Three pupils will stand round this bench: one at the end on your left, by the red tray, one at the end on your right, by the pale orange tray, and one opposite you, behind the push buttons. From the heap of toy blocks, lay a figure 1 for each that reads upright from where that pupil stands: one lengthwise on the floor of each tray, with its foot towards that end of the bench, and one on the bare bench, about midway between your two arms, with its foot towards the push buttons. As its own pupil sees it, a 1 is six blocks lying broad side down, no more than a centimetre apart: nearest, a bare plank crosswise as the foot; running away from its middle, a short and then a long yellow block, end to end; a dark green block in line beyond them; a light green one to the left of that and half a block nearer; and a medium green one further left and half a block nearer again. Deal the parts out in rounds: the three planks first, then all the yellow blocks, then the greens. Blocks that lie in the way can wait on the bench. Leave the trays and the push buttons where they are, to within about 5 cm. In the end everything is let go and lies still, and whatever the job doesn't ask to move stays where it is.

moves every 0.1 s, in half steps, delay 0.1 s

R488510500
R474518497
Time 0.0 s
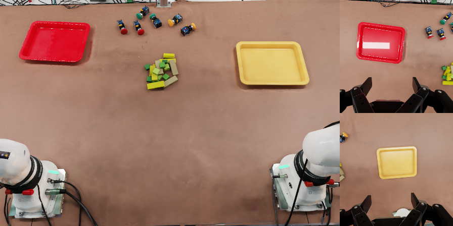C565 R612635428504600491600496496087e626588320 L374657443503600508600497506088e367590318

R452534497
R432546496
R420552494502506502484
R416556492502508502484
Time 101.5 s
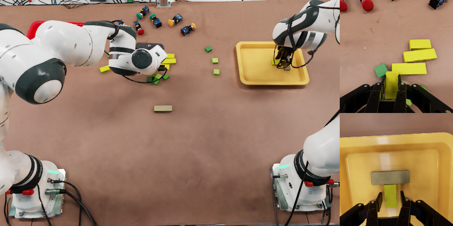C565 R636751433499600500496500400044e625602348 L478749423505587549600499492027e412615334

hold
R500488494498500500500 L498488498498500502490
R498474490496500500500 L496476496
R478454490 L482450500
R462438491 L468428501496498502490
R438440497 L444426509494494502490
R422452498500502498500 L426434516492492500490
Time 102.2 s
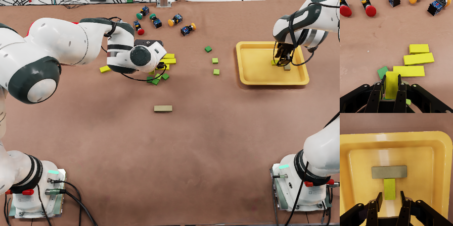C565 R630743433498600499498499400044e624600345 L474740425504586550600498495027e408610333

R414470498 L412456520490488498490
R412484498502502498500 L406476520490484496490
R414494498502502500500 L406492518486480494490
R414498498 L410500516486478492490
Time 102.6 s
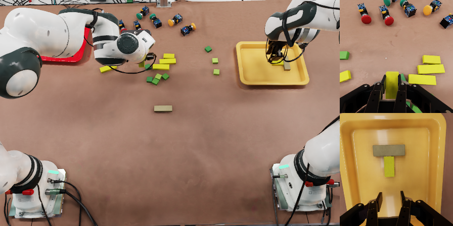C565 R617740432497600499498499400044e621598342 L462735429502587548600496504027e401606332

R412498500502504502500 L414502518484476490490
R410496502 L416500518486476490490
R408494504502504502500 L416498520486474490490
R406494508502504504500 L416496520486474490490
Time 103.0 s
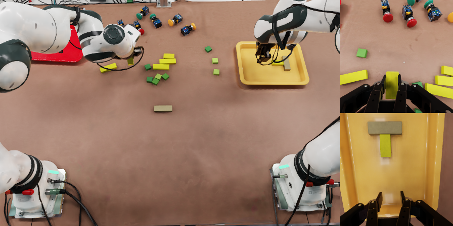C565 R604740431496600499498499400044e618598341 L447736433498590543598492520027e396604334

R404494510502504504500 L416496520486474490490
R404496512502506504500 L416496520486474492490
R402498514502506504500 L414498520486474492490
R400500514502506506500 L414498520486472494490
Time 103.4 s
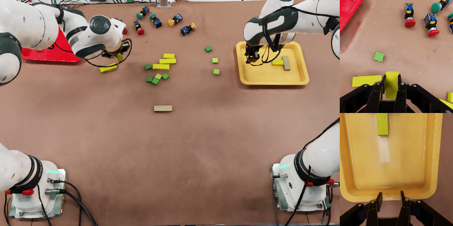C565 R590738430494600500499500400044e615598340 L434736437497592539593488536027e391603336

R400502514500506506500 L414498520486472494490
R398506516500506506500 L416496520486472494490
R398510516500508506500 L416496520486472494490
R394514516498508506500 L416496520486472496490
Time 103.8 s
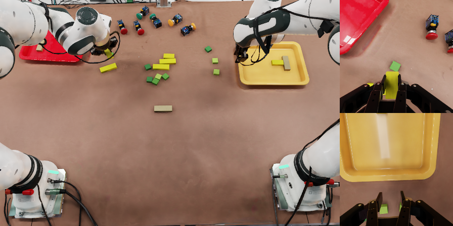C565 R576736429491600501499501400044e612598339 L419736441493594533585488552027e386602337

R394518518498506506500 L415496522488472496490
R392520518498506506500 L419496526488472496490
R392520518498506506500 L419494530488472496490
R392520518498506506500 L419494534488472496490
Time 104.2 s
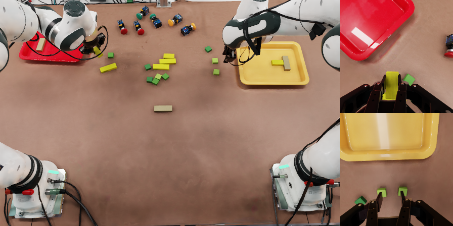C565 R560735429489599502499502400044e608600340 L403736443489596527573489568027e382602338

R392520518496508506500 L417496538490472496490
R392518518496508506500 L417498540490472496490
R390518518496508506500 L417500542490470496490
R390520518496506506500 L417504544490470498490
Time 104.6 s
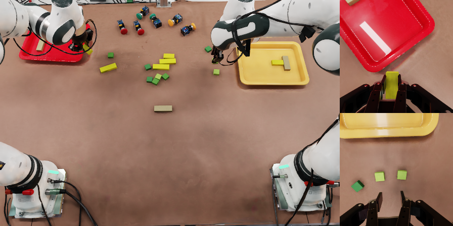C565 R548735428487599502498501400044e604602341 L391734446487597522562491578027e379602339

R388520515496506506500 L419508546490470498490
R388520515496506506500 L419514548490468498490
R388520515496506506500 L421518550492466498490
R388520515496506506500 L421520552492466498490
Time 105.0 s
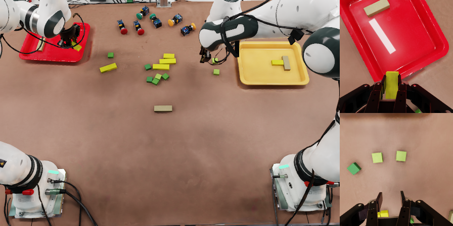C565 R534734428485599502498501400044e599605343 L377733449484597517549493587027e376603342

R388522515496506506500 L421520552492466498490
R388522515496508506500 L421520552492466498490
R388522515496508506500 L419520554492466500490
R386522515498506506500 L419520554494464500490
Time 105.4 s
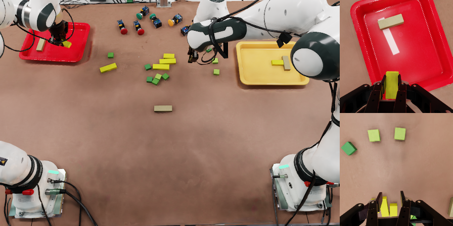C565 R520733428482598502498501400044e594609344 L363733453481598511533496594027e374606346

R386522515498506506500 L419520554494466500490
R386522515496506506500 L419522554494468500490
R388524515496506506500 L419526554494472500490
R394524516496506504500 L425530552496476500490
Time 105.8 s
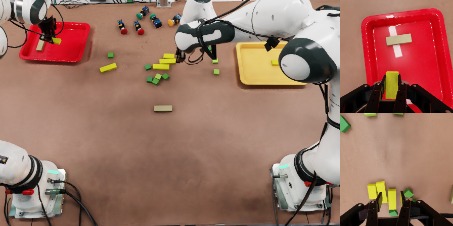C565 R503733427479598502498501400044e588614345 L347733458477597505516498599027e372610351

R418526516496506504500 L447532545496482498490
R426526516498506502500 L461540539496488498490
R436526517498506502500 L471544535496492496490
R440524517498506500500 L477546533496494496490
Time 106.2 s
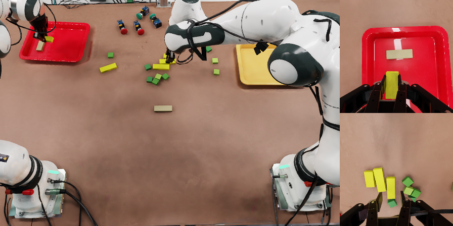C565 R495733427478597501498501400044e584618346 L340735460476597504510499600027e370614354

R446524515498506500500 L479544532496494496490
R456524517498506500500 L483540530498496496490
R464524517 L491538526
R468526517 L497538524
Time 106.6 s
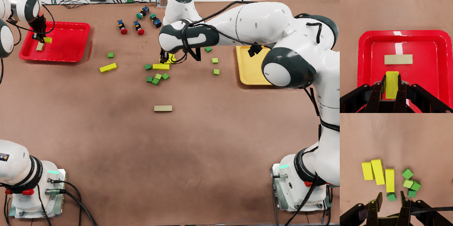C565 R489733427477597501498500400044e582621347 L337739461475597502508499600027e369617357

R470524515 L499538524
R470524515 L501540524
R468526513 L499540526
R474526513 L501538526
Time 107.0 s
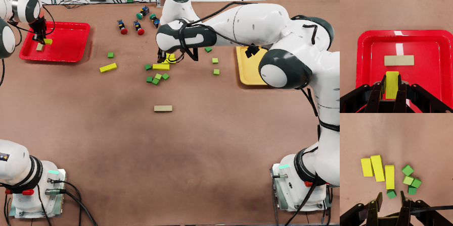C565 R486732427476597501497500400044e580623347 L336741461475597502507500600027e369618358

R480526516 L501532526
R486526516500506496500 L501528526
R490526516500506496500 L503524526
R492526516500504496500 L503522526
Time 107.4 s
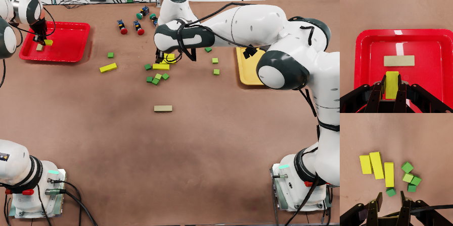C565 R484732427476597500497500400044e579625348 L336743461476597502507500600027e369620359

R494526516 L501520524
R492524516 L502514520
R492516514 L504506514
R494504510 L504498506
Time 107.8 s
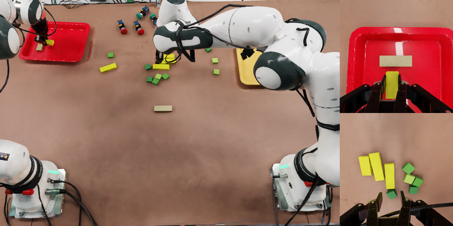C565 R484736428478598500496499400044e578627349 L336746464477597502506499600028e369622361

R496496506 L502494500
R500492502 L502492496
R502492498 L502494492
R504494496 L502496492
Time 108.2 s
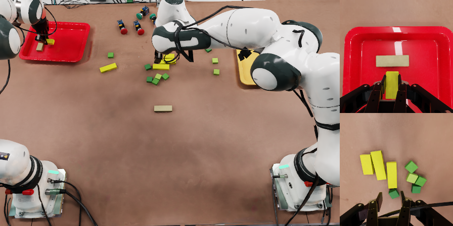C565 R483736430478597501495500400044e578629349 L336746466477597503507499600028e369623361

R506498496 L502496492
R506498496 L502496492
R506498496 L502496492
R504498494 L502496492
R504498494 L502496492
R504498494 L500496492
R506498494 L500496494
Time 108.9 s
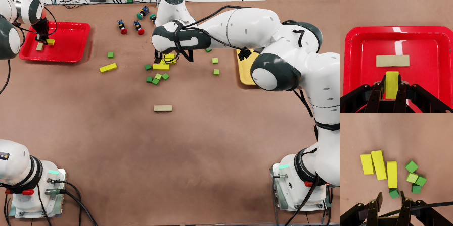C565 R483736430478598501496500400044e578629349 L336745465477597502507499600028e369623361

R504496496 L500496494
R504496496 L500498494
R502496498 L500500494
R502496498 L500500496
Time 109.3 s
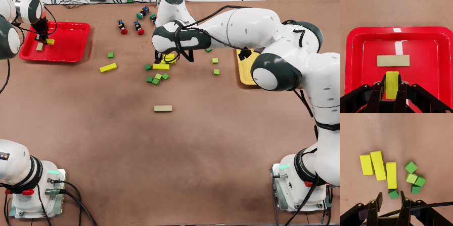C565 R483736429478598501496500400044e578628349 L336745465478597502507500600028e369623361

hold
hold
hold
hold
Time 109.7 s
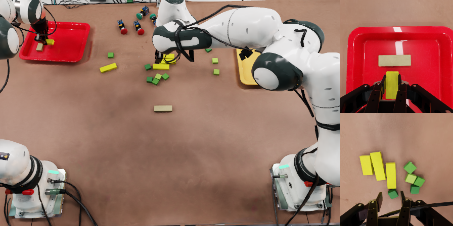C565 R484735429478598501496500400044e578628349 L336745464478597502507500600028e369622361

hold
R492512506502500502500 L500506504500500506490
R486522508502500504500 L500510506502500512490
R480546510 L500518506502500514490
R472570509 L496526508502498514490
R468582509 L486532510502498514490
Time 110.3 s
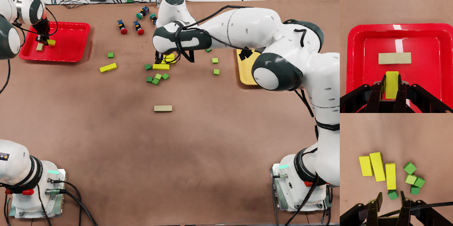C565 R484738429478598501495500400044e577629349 L339746464477597501508501600028e370623361

R464584511 L478538512502496512490
R466568513 L472538515504496512490
R466552517 L472534517504496512490
R472538515 L476526517504496512490
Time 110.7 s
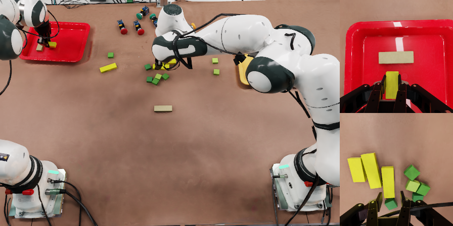C565 R483748428479598501496500400044e575634350 L338749463476597501508501600028e370624361

R476530513500500504500 L480518518504496510490
R478522512 L482514518504498510490
R478518512 L484512520504498510490
R478514512 L484512518504498510490
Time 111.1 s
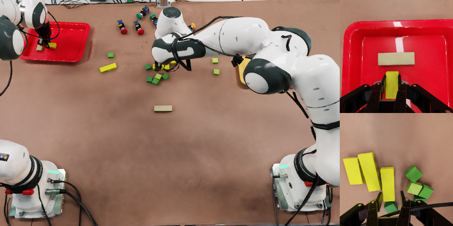C565 R482750428479598501496500400044e575636351 L337750463476597501508501600028e370625362

R478514512 L482512518504496510490
R478514512 L486512516502496508490
R480512512 L490508514502498506490
R482508510 L496504514502500504517
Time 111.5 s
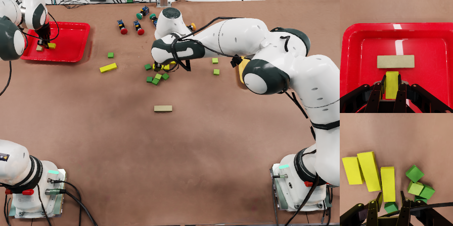C565 R481752428479598501496500400044e574638351 L335752464473596502507500600028e370626363

R486500508 L498498510500500504517
R490494504498502504460 L500498506500500502517
R496492500498502502460 L500498500500500500510
R500492496498502502460 L500486490496500500500
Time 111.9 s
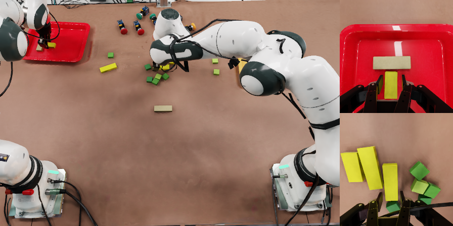C565 R479752430477597502496501400027e573640352 L335752466471596503507499600044e371627363

R504494496498500500472 L500472484494500498500
R510482492496500498472 L518450480494500498500
R514468488494500496472 L537430477494500498500
R532448491 L561428475496500496500
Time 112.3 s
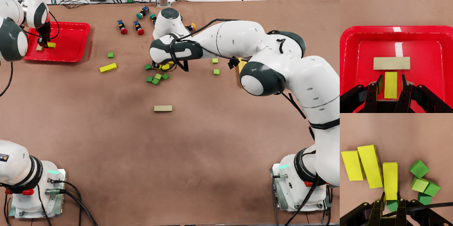C565 R479752430477597501496500400027e574639352 L336749466471596502507500600044e372626363

R548428491 L579432472498500494500
R574430494498500500490 L589450468500498492500
R594440492 L593466460500498488500
R610458486500498500490 L595480452498498484500
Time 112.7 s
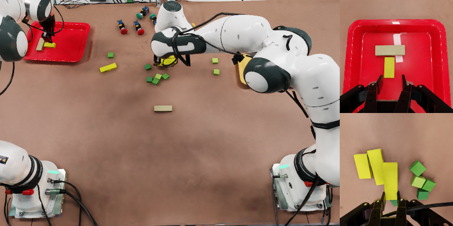C565 R486743432477597500494499400027e578633352 L349741467472596503507499600044e375622360

R614472485 L597484446498498482500
R616482483 L601486446498496478500
R617488479 L605484446499496476500
R617488479 L607484446499496474500
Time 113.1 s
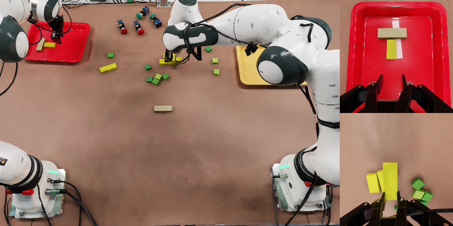C565 R499742433477597500494498400027e584625351 L360741464477597503506498600044e378620358

R615488479 L607484448499496474500
R615486479 L607484448499496474500
R613486479 L607484450499496474500
R613484479 L607482450501496474500
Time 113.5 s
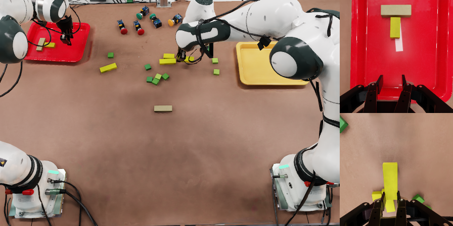C565 R513742434477597500494498400027e590618351 L374741461485599502505498600044e379617355

R612484481504496500490 L607482452501496474500
R612484481504496500490 L605480450501496474500
R612486481504496500490 L605480450501496474500
R611486478 L605480452501496474500
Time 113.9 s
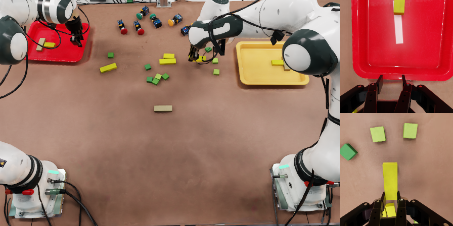C565 R530742435478597500494498400027e597612350 L390741458495600502503498600044e381615354

R611486478 L605480452499496476500
R609484478 L603480452499496476500
R608484480 L603478452501496476500
R608484480504496500490 L603478454501496476500
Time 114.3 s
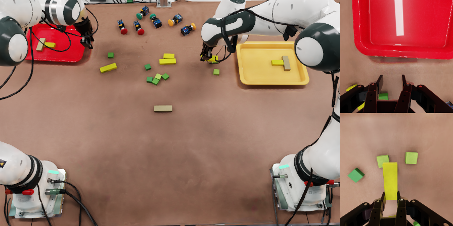C565 R545742435478597499494498400027e603608349 L405741455503600502502498600044e383615352

R608484480504496500490 L601478452501496476500
R608486480504496500490 L601476452499496476500
R606486480504496500490 L599476454499496476500
R606486480504496500490 L599476454499496476500
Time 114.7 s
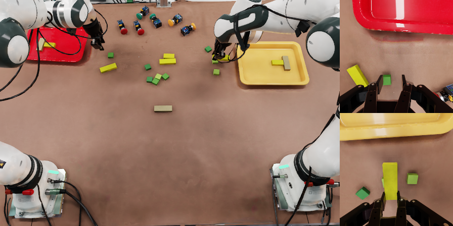C565 R560742436477597499495498400027e608605348 L419741452512599502500498600044e385614352

R606486480 L599476454500496478500
R606486480 L597476454500496478500
R606484480 L599476454500496478500
R606484480 L597474456498496478500
